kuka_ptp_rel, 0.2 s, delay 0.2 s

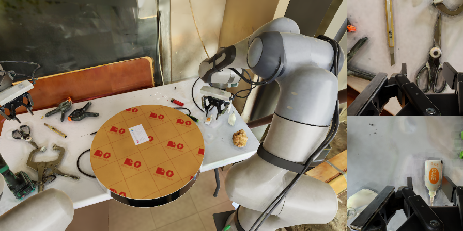R joints -24 31 19 -113 -5 127 33, 536 -338 35, -26 14 -96, 58 81 -4, 49. L joints 33 32 -13 -97 4 121 -27, 596 533 119, -10 -10 -99, -73 68 1, 57. Camera -187 -10 865, 67 -12 -73, -17 -99 0

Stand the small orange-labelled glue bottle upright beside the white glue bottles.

R: PTP_REL {A1 -0.09, A2 5.14, A3 0.07, A4 7.92, A5 1.24, A6 -9.22, A7 -0.88}
R: GRIP(49.1)
L: GRIP(56.3)
